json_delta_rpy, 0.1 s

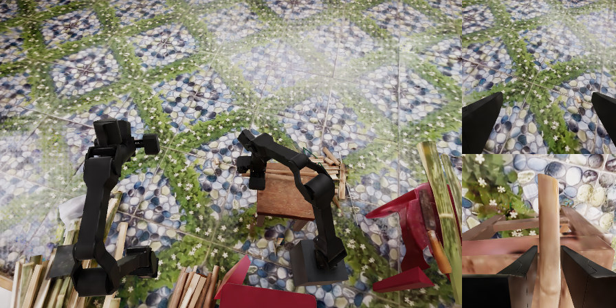R 338 -105 267, 0 -1 -100, 99 -16 1, 18. L 359 313 541, 78 0 -63, 1 -100 2, 86. Camera -127 4 1241, 51 0 -86, -5 -100 -2

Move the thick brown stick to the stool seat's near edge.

{"right": {"position": {"x": 0.2, "y": 0.4, "z": 8.5}, "grip": 0.11}}
